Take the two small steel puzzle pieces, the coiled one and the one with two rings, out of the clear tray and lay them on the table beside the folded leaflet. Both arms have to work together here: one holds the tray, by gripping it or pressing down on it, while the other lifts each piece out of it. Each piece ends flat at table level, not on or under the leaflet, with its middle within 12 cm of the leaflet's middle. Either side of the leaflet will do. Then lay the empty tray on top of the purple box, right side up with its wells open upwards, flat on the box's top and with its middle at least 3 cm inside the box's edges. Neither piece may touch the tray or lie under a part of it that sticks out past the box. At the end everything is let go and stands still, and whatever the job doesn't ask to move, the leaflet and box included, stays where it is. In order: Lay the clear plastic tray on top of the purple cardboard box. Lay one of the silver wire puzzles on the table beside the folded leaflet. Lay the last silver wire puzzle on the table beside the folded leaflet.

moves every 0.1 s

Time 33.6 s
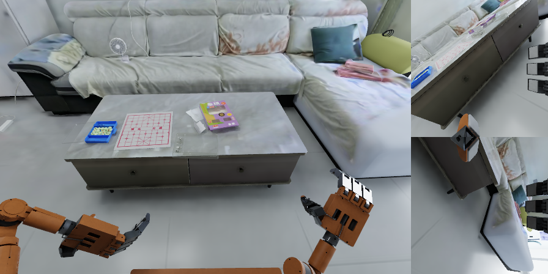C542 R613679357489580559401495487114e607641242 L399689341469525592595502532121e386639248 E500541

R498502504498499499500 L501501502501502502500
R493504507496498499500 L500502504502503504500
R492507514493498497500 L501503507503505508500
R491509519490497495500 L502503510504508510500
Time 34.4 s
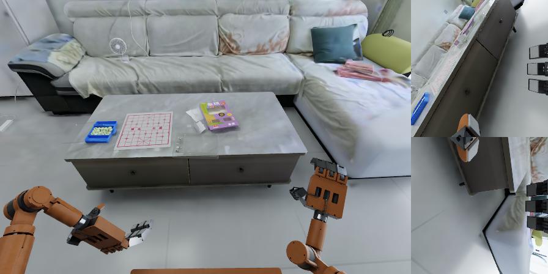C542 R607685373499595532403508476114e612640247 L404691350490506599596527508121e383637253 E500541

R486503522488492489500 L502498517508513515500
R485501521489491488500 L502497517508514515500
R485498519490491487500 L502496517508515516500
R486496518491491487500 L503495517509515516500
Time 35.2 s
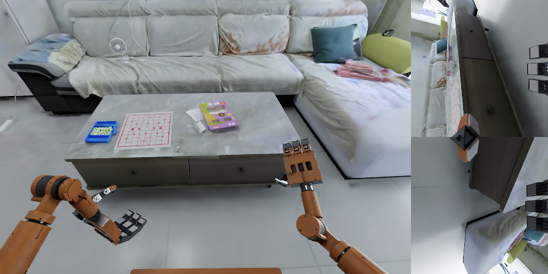C542 R599682390538592510424537446114e620636255 L408686364536488592570569481121e377633260 E500541

R488486513495489484500 L506488517509516516500
R488485512496489483500 L507488516509516516500
R489482512497488482500 L507487515510516517500
R489481511497488481500 L508486514510516517500
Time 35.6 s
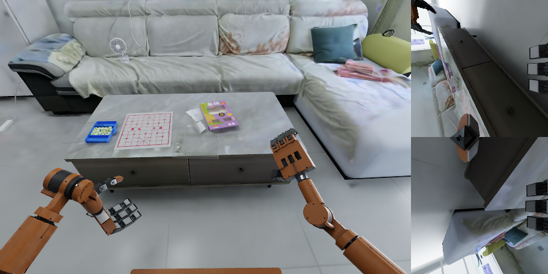C542 R596674395560579513447551433114e623634258 L412681370561488579546586478121e374630264 E500541

R489480510498488481500 L509485514509516516500
R488479509499488481500 L510484513509517516500
R490477509500488480500 L510483512509517517500
R489476508500488481500 L511484511509516517500
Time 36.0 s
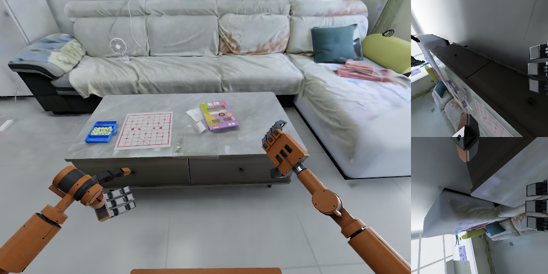C542 R594664400578557524477562425114e623633260 L416674375580497559518597481121e372627268 E500541

R488475506501487480500 L512483510509516517500
R488474506503487480500 L513483509509516517500
R489473505503487479500 L514483508509516517500
R489472504504487479500 L515484506509517518500
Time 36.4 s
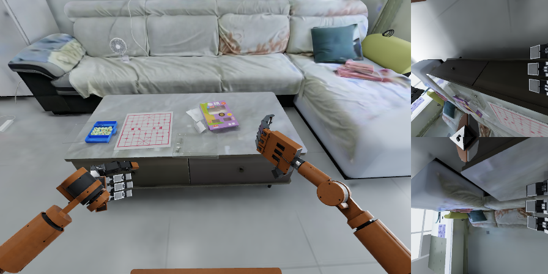C542 R590652403586531542512567427114e627631263 L423668379591513538489599493121e370625271 E500541

R487471502505486479500 L515484505509516518500
R487473501505486479500 L515484503509516518500
R487473500505486479500 L516484501509516518500
R487473498505486479500 L516484501510516518500
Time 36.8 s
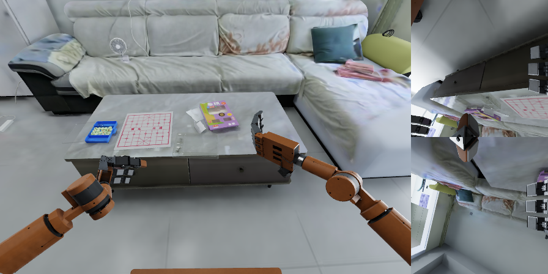C542 R586640404580499560548562438114e638624269 L429661380592535519463592512121e367622273 E500541

R486474496506486479500 L517485499510516518500
R485475494506485479500 L517486497509515518500
R485477492506485479500 L517486496509515518500
R486478490506485479500 L517487495510515519500
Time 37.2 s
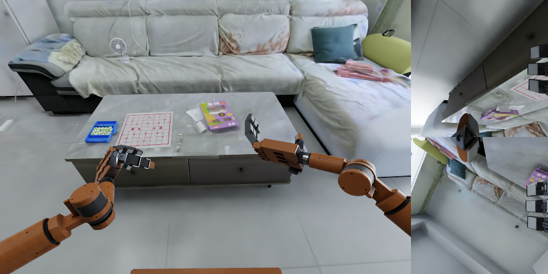C542 R581628401560469574578546457114e647615273 L437655378582557505445576535121e364619275 E500541

R485481488506484480500 L517488493510515519500
R486482486506484480500 L517488492510515519500
R487485484506484480500e509490502 L517489491510515519500
R487486482506484480500e505493501 L517490489510514518500
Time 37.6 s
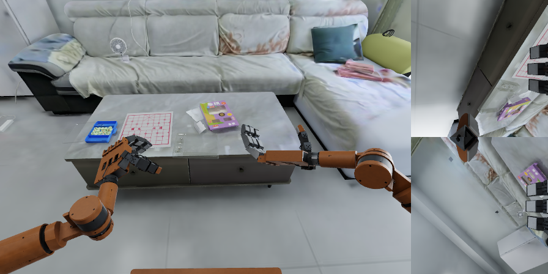C542 R576620395527447580596521482114e653608275 L444651374562578498437552558121e361616277 E500541

R488489479505484480500 L516491487510514518500
R489491478505484480500 L515491486510514519500
R492493477504484481500 L515492485511514519500
R493495475504483480500e503497499 L515493485512514518500
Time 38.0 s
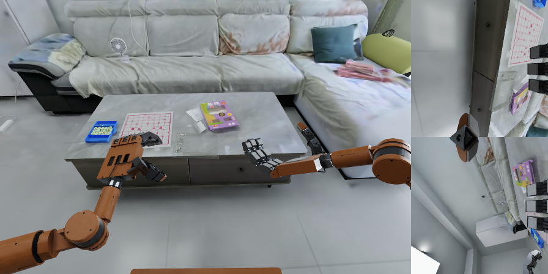C542 R573616386489438578599491507114e658602275 L451648368538592501440524577121e358613278 E500541

R496497473504483480500e501501498 L513494483512513518500
R497501471503484481500 L513494482511513518500e492488507
R499502469502484482500 L513495481511513517500e492487507
R503502468501484481500 L511495480512513517500
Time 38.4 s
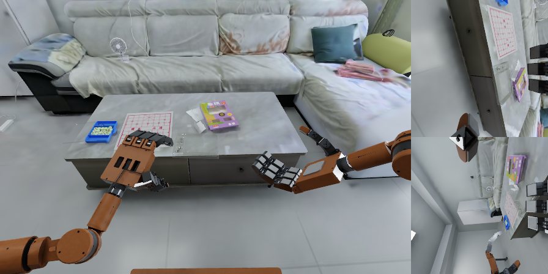C542 R574615374453443568588462529114e660599275 L456645360514598512454495589121e355608280 E500541

R504503471501486484500e500500499 L509496481511511515500
R505504475500488486500e496506498 L508498483510509513500
R504504482500491490500 L506498488507507509500
R501503487500494494500 L504499491504505506500
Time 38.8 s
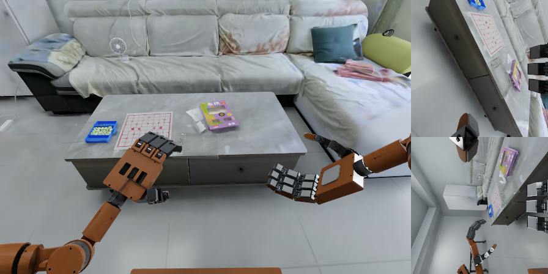C542 R577617364433454559574446542114e661599274 L459645354500597523468478592121e352606280 E500541

R498502493500497498500 L501499496502502503500
R497502497e495507500
R496502498e494508501
R496503498
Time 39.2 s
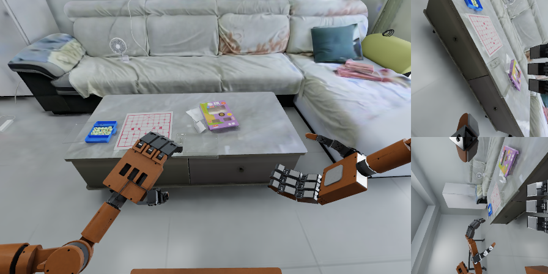C542 R577616363432454558573446542114e660599274 L459645353498597524469476592121e352606280 E500541

R496502498
R496501499
R498501499
hold
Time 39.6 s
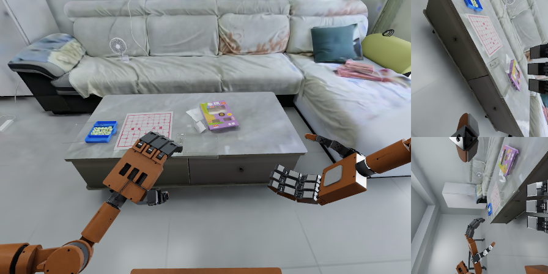C542 R577617363432455558573446542114e660600274 L459644353498597525469476592121e352606280 E500541

hold
R499507500e499507502 L500507500e500507500
R499514500e499514502 L500514500e500514500
R500517500e501517503 L500517499e499519502
R500518500e501519503 L500519500e499520502
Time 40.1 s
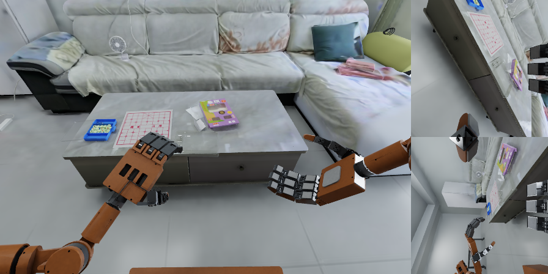C542 R579619362431454556572446544114e664602274 L462646350498597525468476592121e356607275 E500541

R500517500e500518502 L500518500e500519501
R500517499e501518503 L500517500e499520502
R500518500e501519503 L500518500e499521502
R500518500e501518502 L500518500e499519501
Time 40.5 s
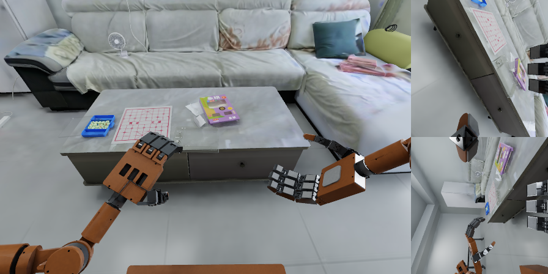C541 R576615367431454556572446544114e661598278 L459643356498597525468476592121e353604281 E500541

R500518500e500517501 L500518500e500518500
R500511500e501512503 L500511500e499513502
R500506500e501507503 L500506500e499508502
R500503500e501504503 L500502500e499505502
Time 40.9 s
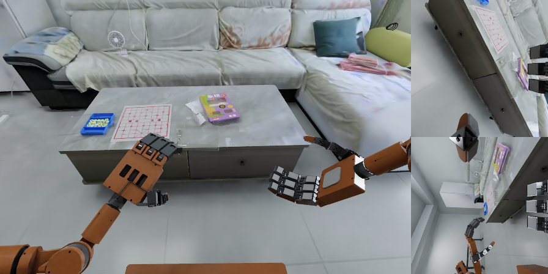C542 R578621364431455557572446544114e662603275 L460648353498597525468476592121e354609278 E500541

R500503500e501504503 L500503500e499505502
R500503500e502504503 L500503500e499506503
R500503500e502504504 L501503499e498506503
R500503500e500504502 L501504500e500505501
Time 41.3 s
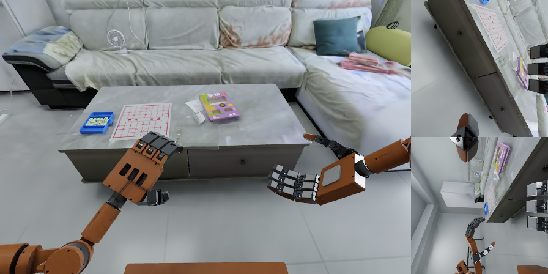C542 R578618365432454557572446543114e662601276 L462646354498597525469476592121e354607281 E500541

R500503499e500503501 L500503500e500503500
R500503499e500503501 L500503500e499503500
R500503500e500503502 L500503500e499504501
R500503500e501503502 L500503500e499504501
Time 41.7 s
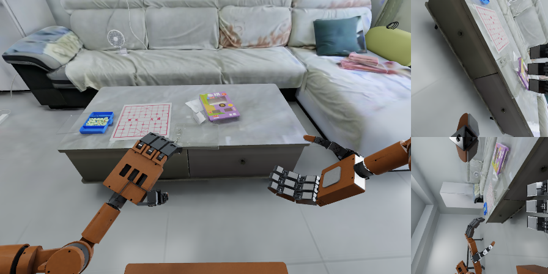C542 R578619365432455557572446543114e662602275 L461647355498597525469476592121e354607281 E500541

R500503500e501503503 L500503500e499504501
R500503500e501504503 L500503500e499505502
R500503500e501504503 L500503500e498505502
R500503500e502504504 L500503500e498506503
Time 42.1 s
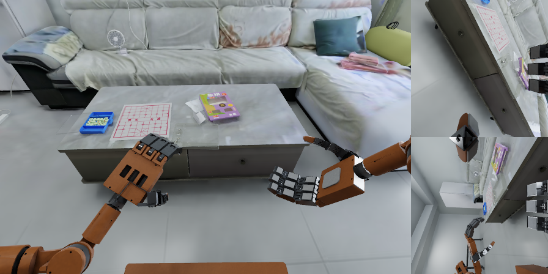C542 R578620365432455557572446543114e662603275 L461648355498597525469476592121e354608281 E500541

R500503500e502505504 L500502500e498506503
R500503500e500505502 L500503500e499505501
R500503500e500503501 L500503500e500503500
R500502500e500502501 L500502500e500502500
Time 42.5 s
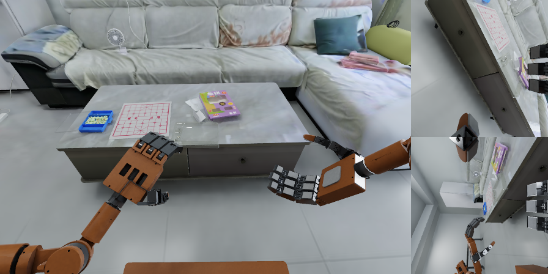C542 R576620362432455558573446542114e659603272 L459648354498597525470476592121e351609282 E500541

Re500501502 Le499502501
Re501501502 Le499502501
Re501501502 Le500502501
Re501501502 Le500502501
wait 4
B505499499
B510499499
B515499500
B518499500
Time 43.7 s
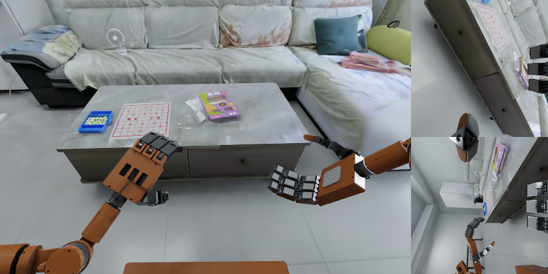C542 R576620363432455558573446542114e659603273 L459648354498597525470476592121e351609282 E500541

B519498500
B519498500
B519498500
B519498500
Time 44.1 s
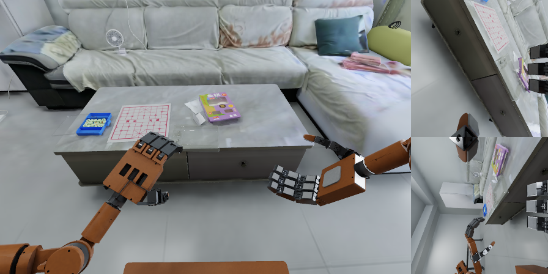C542 R577618363432455557572446543114e660601274 L460645353498597525469476592121e352607280 E500541

B520498500
B520498500
B520497500
B520497500
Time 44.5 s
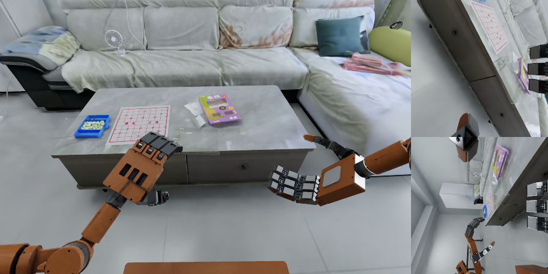C542 R578618367432455558572446543114e661600278 L461645358498597525470476592121e353606285 E500541

B519497500
B519498500
B519498500
B519498500
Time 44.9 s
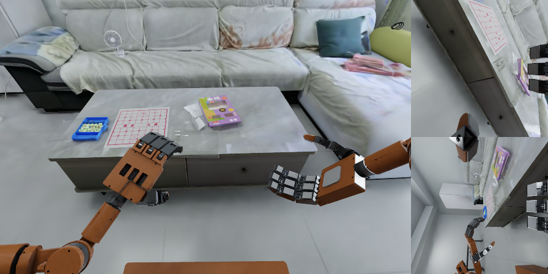C542 R574616361432455557572446543114e657599272 L457644351498597525469476592121e349605278 E500541

B520498500
B520498500
B520498500
B520498500
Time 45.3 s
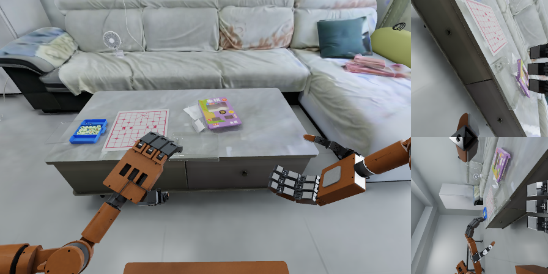C543 R577623361431455557572446544114e661605272 L460650350498597525468476592121e353611275 E500541

B519498500
B519498500
B519497500
B519497500
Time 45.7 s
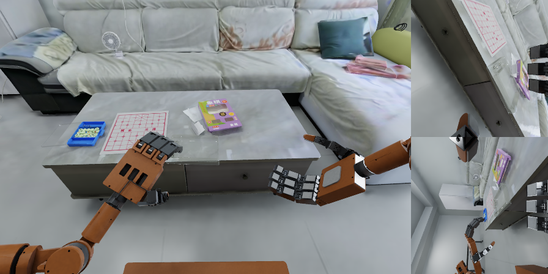C542 R575618366432455557572446543114e659601277 L459645356498597525469476592121e351607283 E500541

B520497500
B520498500
B520498500
B520498500
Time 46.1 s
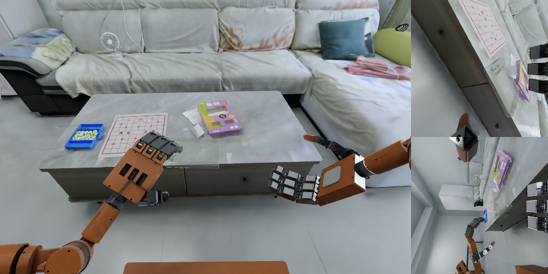C542 R580619364432455558572446543114e663602275 L463646355498597525470476592121e355607282 E500541

B519498500
B519498500
B519498500
B519498500
